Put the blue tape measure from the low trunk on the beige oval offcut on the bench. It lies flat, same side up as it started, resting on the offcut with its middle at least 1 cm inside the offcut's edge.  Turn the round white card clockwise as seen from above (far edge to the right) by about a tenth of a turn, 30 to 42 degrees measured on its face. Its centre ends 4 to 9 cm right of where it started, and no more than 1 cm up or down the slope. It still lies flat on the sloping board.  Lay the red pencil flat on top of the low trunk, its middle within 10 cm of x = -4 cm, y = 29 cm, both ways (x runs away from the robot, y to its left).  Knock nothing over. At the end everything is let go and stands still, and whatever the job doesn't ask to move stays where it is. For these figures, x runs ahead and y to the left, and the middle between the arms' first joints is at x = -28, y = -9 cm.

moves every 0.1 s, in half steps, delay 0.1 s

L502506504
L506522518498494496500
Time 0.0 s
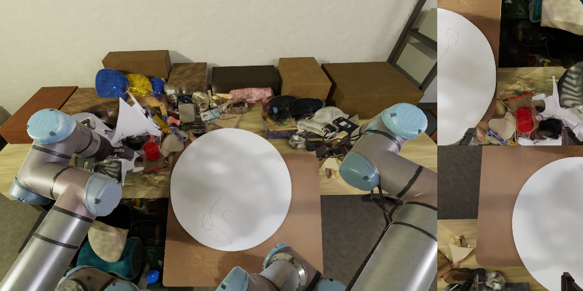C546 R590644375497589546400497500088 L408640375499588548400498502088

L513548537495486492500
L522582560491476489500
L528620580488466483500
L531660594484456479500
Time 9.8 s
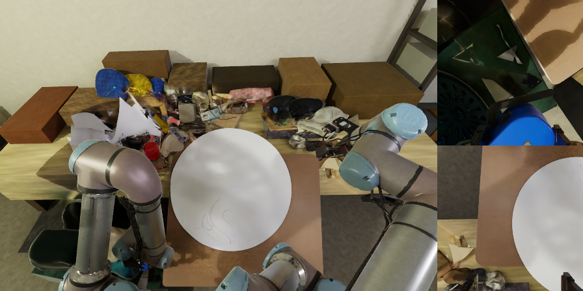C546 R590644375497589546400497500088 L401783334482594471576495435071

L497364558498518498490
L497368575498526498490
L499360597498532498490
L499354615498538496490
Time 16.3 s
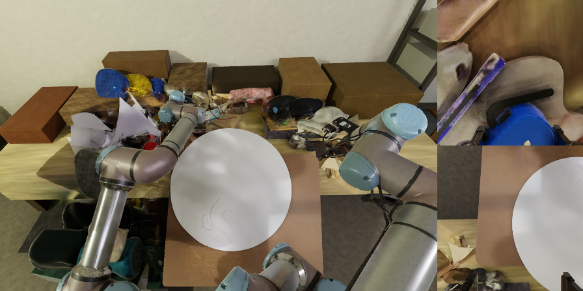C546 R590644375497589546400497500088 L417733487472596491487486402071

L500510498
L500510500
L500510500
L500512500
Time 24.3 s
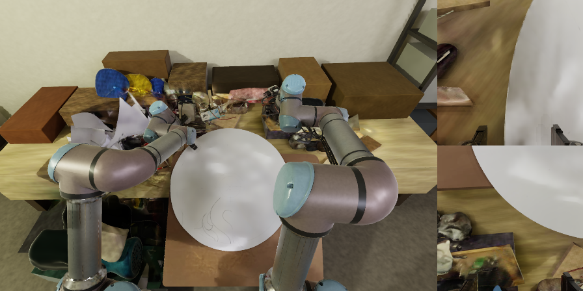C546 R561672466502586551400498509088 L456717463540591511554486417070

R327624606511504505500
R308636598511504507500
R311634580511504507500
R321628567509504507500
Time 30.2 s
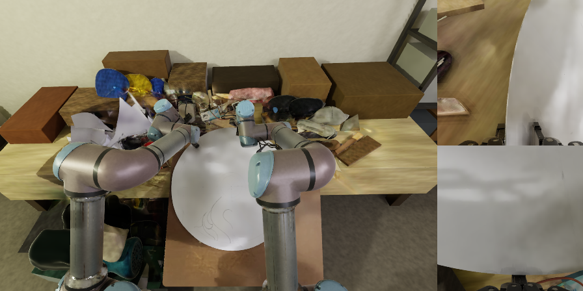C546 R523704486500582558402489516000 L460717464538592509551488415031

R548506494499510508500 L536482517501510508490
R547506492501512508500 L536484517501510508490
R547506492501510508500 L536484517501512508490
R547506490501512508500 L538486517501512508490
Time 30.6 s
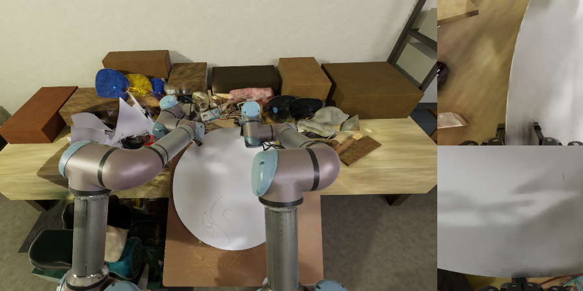C546 R528704485500582558403486519000 L464715466535593508548489413031

R549508489499512508500 L538486517501512508490
R549508489499512508500 L538486517501512508490
R549508489499512508500 L538486517501510508490
R549508489499510508500 L538486519501510508490
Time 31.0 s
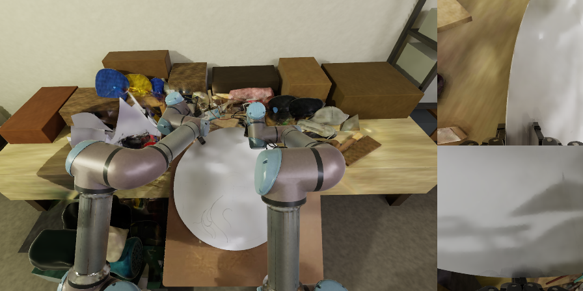C546 R535705484500582558405483525000 L469713468532594506544491411030

R547508492501510508500 L536486517501510506490
R547508490501510508500 L538486517501510506490
R547510490501510508500 L538486517501510508490
R547510488499512508500 L538488517501510508490
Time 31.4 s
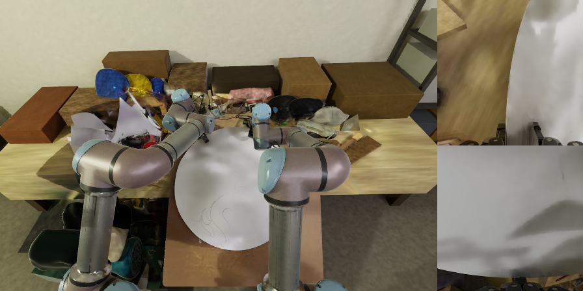C546 R540705483500582558406480528000 L473712469530595505541492409030

R547512488499512508500 L540488516501510508490
R547512486499512508500 L540488516501510508490
R549512485499512508500 L540488516501512508490
R549512485499512508500 L540488516501512508490
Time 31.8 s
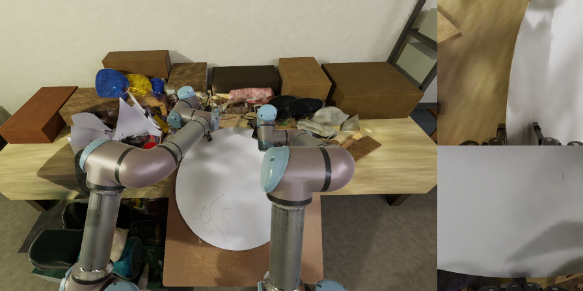C546 R545706482500582558408477533000 L478711471527596503537493407030

R545510488499510508500 L538488515501510508490
R545510486499510508500 L538488515501510508490
R545512486501510508500 L538490515501510508490
R545512484501510508500 L540490514501510508490
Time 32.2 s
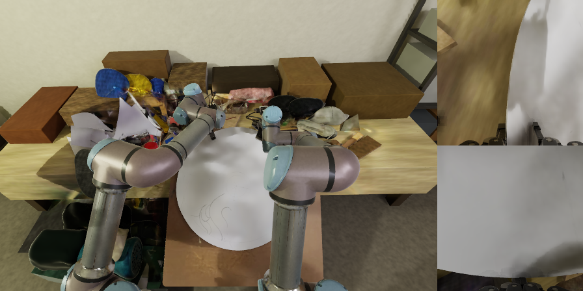C546 R551708480500582558411474537000 L483710472524597502532494406030

R547514484501512508500 L541490514501510508490
R547514484499512508500 L541490514501512508490
R546514482499512508500 L541490514501512508490
R546514482499512508500 L541490514501512508490
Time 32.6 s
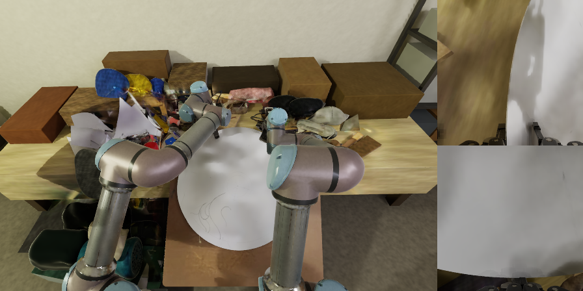C546 R556709479500581558413471541000 L488709474521598501529495404030

R543512484499510508500 L537490513503510506490
R541514484499510508500 L539492510503510508490
R541514482499510508500 L539492510503510508490
R542516480499510508500 L541492510501510508490
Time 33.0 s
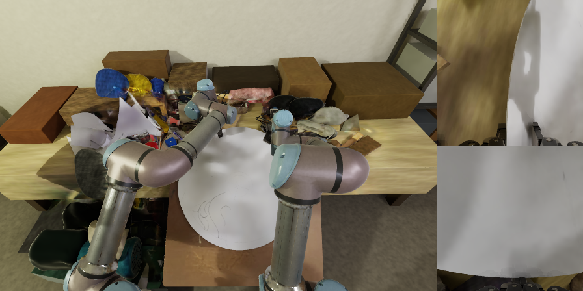C546 R562710476500582558417468545000 L493708475518598500524496403030

R542516480501512508500 L543492510501510508490
R544516480501512508500 L543492510501510508490
R544516480501512508500 L543492510501510508490
R542516480499512508500 L543492510501512508490
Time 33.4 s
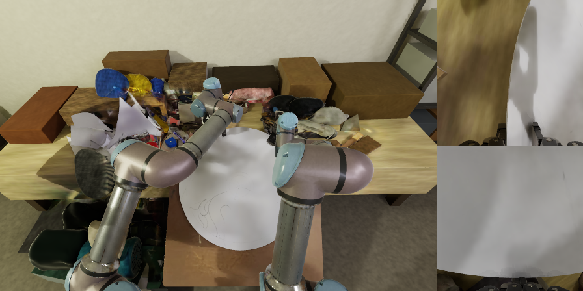C546 R567712474500582558420465549000 L498707476515599499520497402030

R538516480499510508500 L539492510501510506490
R536514481499510508500 L535494511501510506490
R533514483499508506500 L533494509501508506490
R531514483499508506500 L531496509503508506490
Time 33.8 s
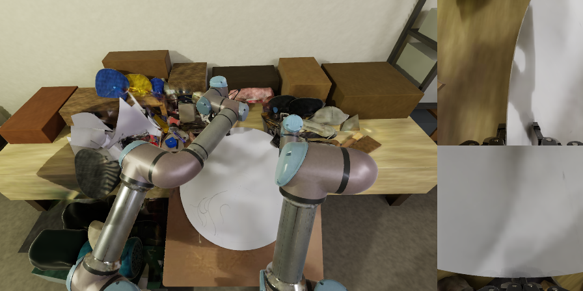C546 R572713472500582558423463553000 L503707477512599499516497401029

R529514483499508506500 L529496507503508506490
R525512486501508506500 L527496508503506506490
R523512486500506504500 L523496508502506504490
R519510488500506504500 L521496508500506504490
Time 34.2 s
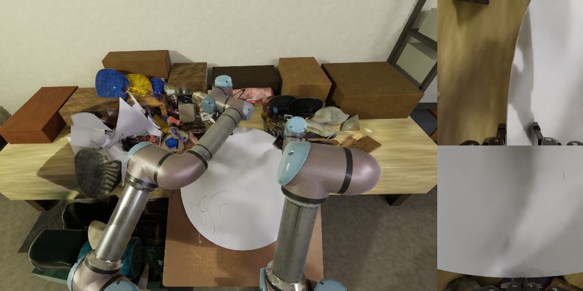C546 R575714470500582558426461555000 L507707477509600499513497401029

R517510488500504504500 L519498506500506504490
R515508489 L517496506
R515508491498504504500 L515498507
R513508491 L513498507
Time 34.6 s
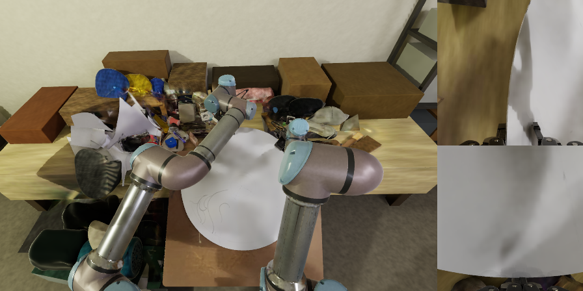C546 R577715469500581558428460556000 L510707478508600498510497401029

R513506493 L513498507502502502490
R511506493498504502500 L511496505
R509506493 L511496505502502502490
R509506493 L509496505
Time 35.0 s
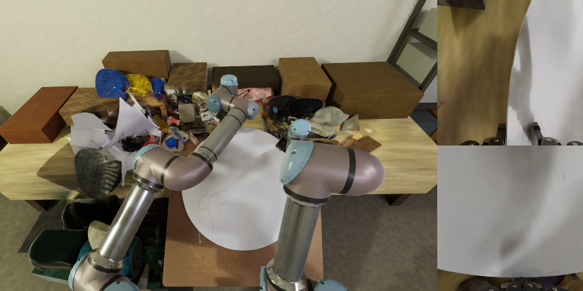C546 R579716468500582558429460558000 L511707478507600498510497400029

R507506493500502502500 L509496505502502502490
R507506493 L507496505
R507506493500502502500 L507496505502502502490
R508506495 L507496505
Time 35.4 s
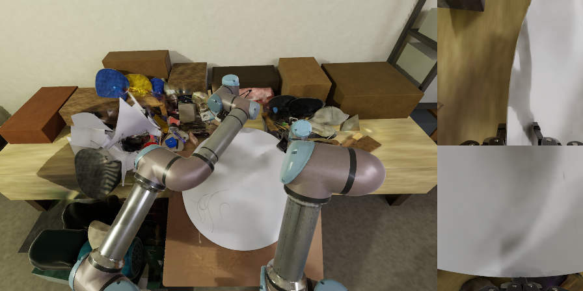C546 R580716468500582558430459558000 L512707478506600498509498400029

R508506495500502502500 L507496507502502502490
R508506495 L507496507
R508504495498502502500 L507496507502502502490
R506504495 L505496506
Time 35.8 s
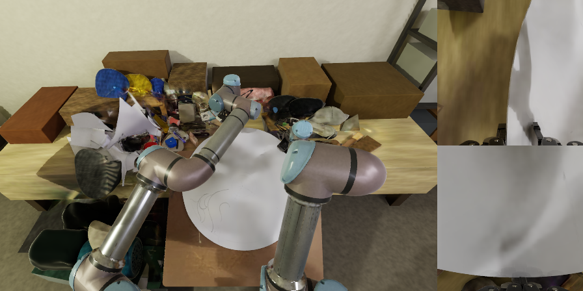C546 R581717467500581558430459559000 L513707478506600498508498400029

R505504493498502502500 L505498506502502502490
R506504495 L505498506
R504504496 L503498506
R502504496 L501498506
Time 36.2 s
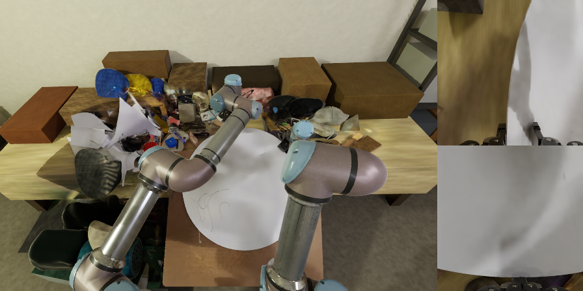C546 R581717467500582558431458559000 L514707478505600498507498400029

R502504498 L498498504
L498496504
L498496504
L498496504
L498496504
L498496504
R500502498 L498496504500500500528
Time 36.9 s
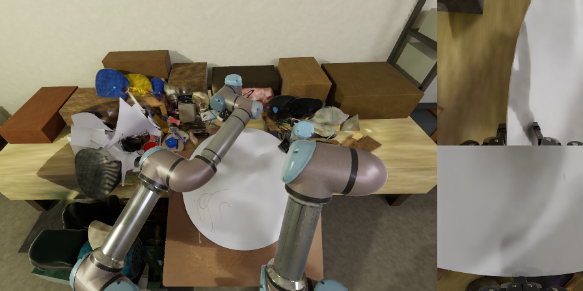C546 R582717467500582558431458559000 L514707478505600498507498400029

L498496504500500500528
R500498500 L498496504500500500528
R502496502 L498496504500500500528
R504490502 L498486502500500500521
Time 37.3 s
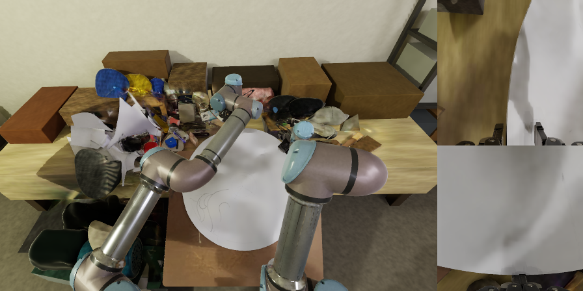C546 R582718466500582557431458560000 L514706479505600499507498400043

R506484499 L498476500500500500506
R506482499 L498474500
R507464487 L496444498
R506450475 L495416494
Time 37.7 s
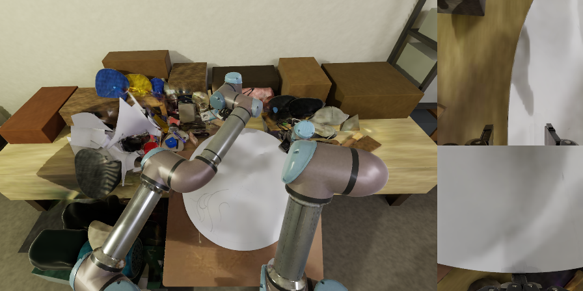C546 R582717466500582557431458560000 L514705479505600498507498400057

R514416453502500500540 L464392475500500500464
R522388434502500500540 L438382462500500500464
R521404444502500500540 L436404460500500500464
R526390435500500500540 L417398449
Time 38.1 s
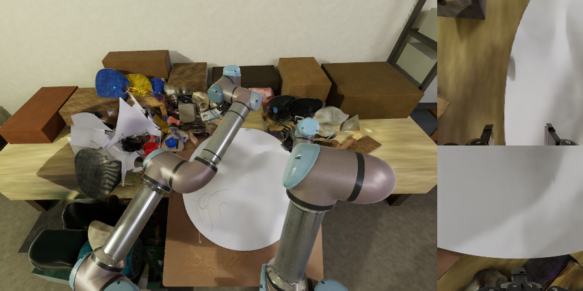C546 R584708461500582557432458560006 L511693477505600498507498400050

R530380429500500500540 L402392441502500500479
R535364418500500500540 L387386432500500500493
R528390435500500500540 L408408444
R530384431502500500540 L404402441
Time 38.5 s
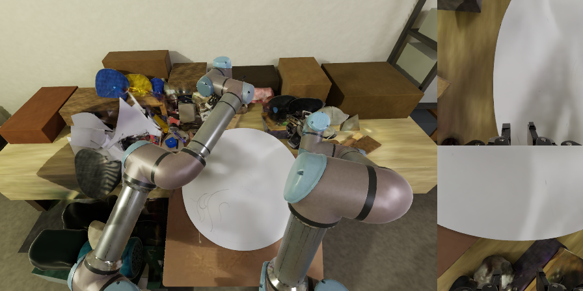C546 R587697454500582557432458560041 L502683472505600498507498400021

R519416450502500500540 L432430458
R515440464502500500528 L453450470
R508464479500500500513 L472468481
R503480490500500500507 L485482489
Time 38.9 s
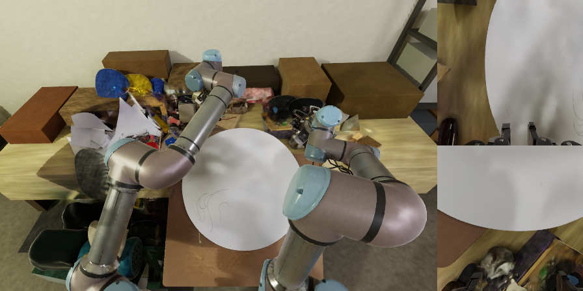C546 R590684446500582558432458560082 L491672465505600498507498400021

R502490496 L491490495
R500492498 L496494496
R500494500
R500496502
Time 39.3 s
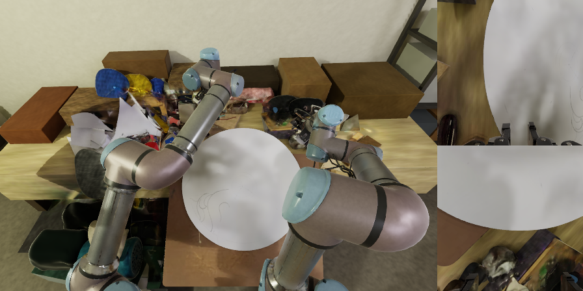C546 R590682445500582557432458560087 L490670464505600498507498400021

hold
L504502502
L504502502
L502502502
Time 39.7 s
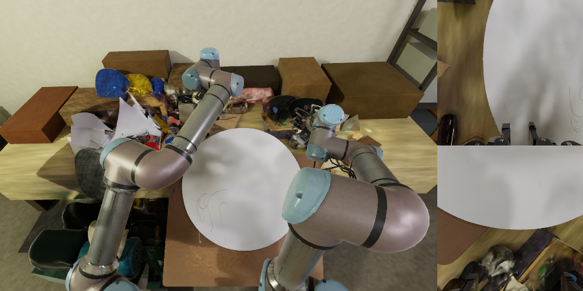C546 R590682445500582558432458560087 L490670464505600498507498400021

L502502502
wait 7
L490504501
L463516508500498502500
L421534515502496502500
L367554520502492504500
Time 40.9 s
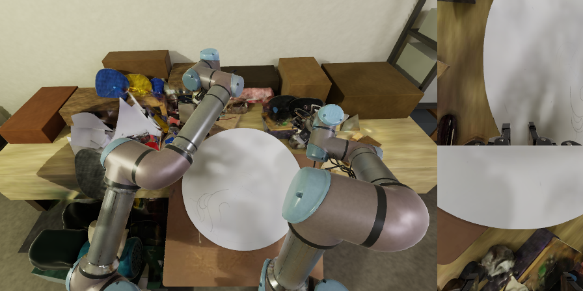C546 R590682446500582558432458560087 L489671465504600498507498400021

L315576519503488506500
L268598510503486508500
L308580504503488508500
L282592486503486508500
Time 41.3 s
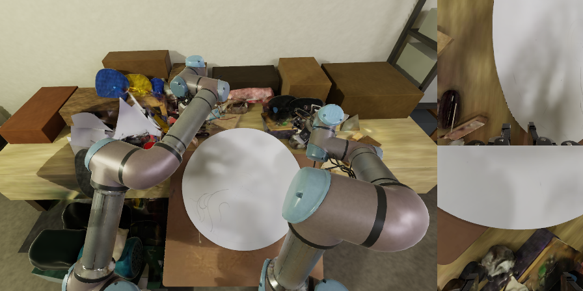C546 R590682446500582558432458560087 L469680467502600499511499401021

L260604464503484510500
L306584466501488508500
L282598442501486508500
L270606419501486508500
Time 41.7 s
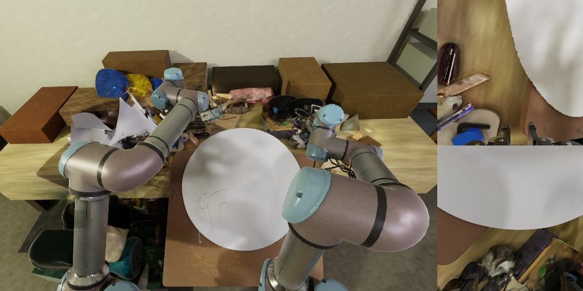C546 R590682445500582558432458560087 L443692465499600500517500401021

L315584431501488506500
L303590410501488508500
L310590397499488508500
L313590385499488508500
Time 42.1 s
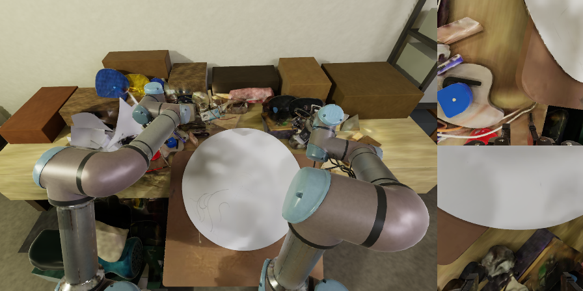C546 R590682445500582558432458560087 L419703456496600499522500403021

L333582387499488506500
L371562408501490506500
L416540436500494504500
L450522460
